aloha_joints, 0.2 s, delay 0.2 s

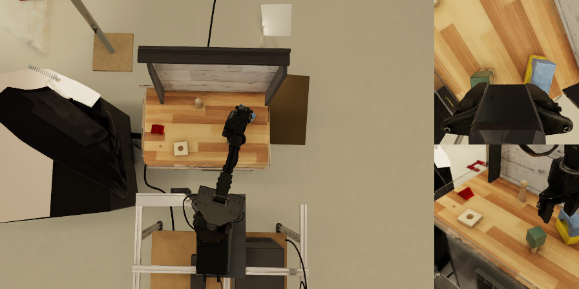R joints -15 8 25 2 58 -77, 285 -74 94, 0 1 -100, 88 -48 0, 46. Camera 98 -7 1287, 11 0 -99, 2 -100 0
[-0.253, 0.138, 0.428, 0.034, 1.011, -1.349, 0.91]

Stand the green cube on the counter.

[-0.231, 0.025, 0.592, 0.035, 0.958, -1.385, 0.92]
